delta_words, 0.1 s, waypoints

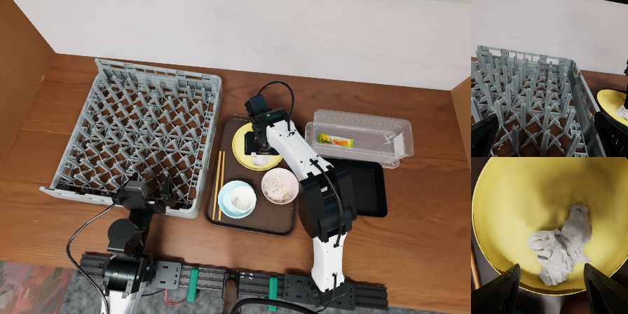R 92 834 357, -3 99 13, 100 3 0, 61. L -215 722 224, 12 11 99, 99 -13 -10, 91. Camera 899, 2 93 37, 100 -2 0

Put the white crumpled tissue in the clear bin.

R right 7 down 21 near 4 tipnear 1 tipright 2 open 1 L right 0
